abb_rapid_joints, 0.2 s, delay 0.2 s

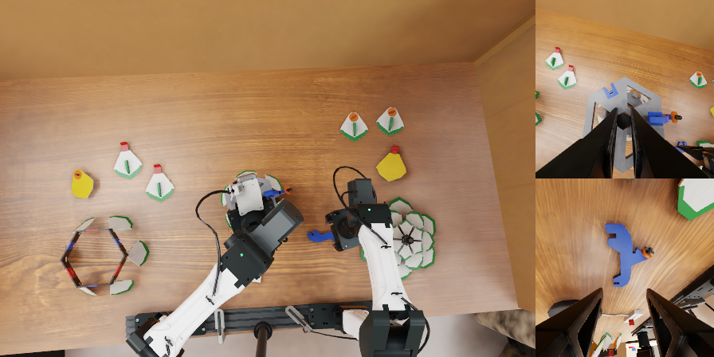R joints -2 96 63 -69 -12 73, 239 -225 77, -16 21 -96, -96 -25 11, 56. L joints -49 103 104 -69 -31 -56, 335 4 248, 60 12 -79, 24 -97 3, 16. Camera 271 -28 1115, 12 -2 -99, -4 -100 1
T_ROB_R: MoveAbsJ [-2.0,95.8,62.9,-68.6,-11.5,72.7], vmax, fine, tool0;
T_ROB_R: g_MoveTo 55.7;
T_ROB_L: MoveAbsJ [-49.4,103.0,104.0,-69.3,-31.2,-56.2], vmax, fine, tool0;
T_ROB_L: g_MoveTo 15.9;

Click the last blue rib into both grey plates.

T_ROB_R: MoveAbsJ [-0.6,96.6,57.5,-62.2,-11.3,74.0], vmax, fine, tool0;
T_ROB_R: g_MoveTo 48.2;
T_ROB_L: MoveAbsJ [-48.9,100.9,101.0,-66.0,-29.7,-51.4], vmax, fine, tool0;
T_ROB_L: g_MoveTo 13.9;
